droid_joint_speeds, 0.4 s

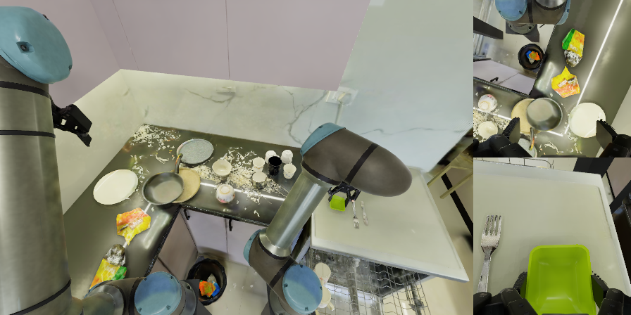R joints 40 -58 96 -99 -99 -30, 389 -523 21, -43 27 -86, 31 94 14, 72. L joints 93 -111 67 -53 -89 0, 250 367 599, 12 4 -99, -7 100 3, 87. Camera -126 -28 935, 68 -1 -74, -3 -100 -2

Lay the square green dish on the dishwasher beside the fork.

[0.00, 0.00, 0.00, 0.00, 0.00, 0.00, 0.58, 0.00, 0.00, 0.00, 0.00, 0.00, 0.00, 0.00]
